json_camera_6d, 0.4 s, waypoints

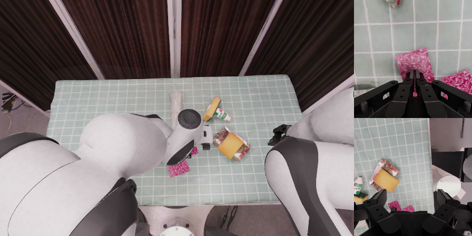R 274 118 576, -2 43 90, -11 90 -43, 85. L 46 129 886, 3 39 92, 1 92 -39, 1. Camera 886, 0 -40 -92
{"right": {"position": [0.274, 0.118, 0.576], "rotation": [0.994, 0.105, -0.024, -0.105, 0.899, -0.425], "gripper": 0.085}, "left": {"position": [0.046, 0.129, 0.886], "rotation": [1.000, -0.018, -0.023, 0.008, 0.921, -0.389], "gripper": 0.001}}

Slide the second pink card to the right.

{"right": {"position": [0.274, 0.118, 0.576], "rotation": [0.994, 0.105, -0.024, -0.105, 0.899, -0.425], "gripper": 0.085}, "left": {"position": [0.073, 0.134, 0.898], "rotation": [1.000, -0.012, 0.006, 0.014, 0.914, -0.407], "gripper": 0.000}}
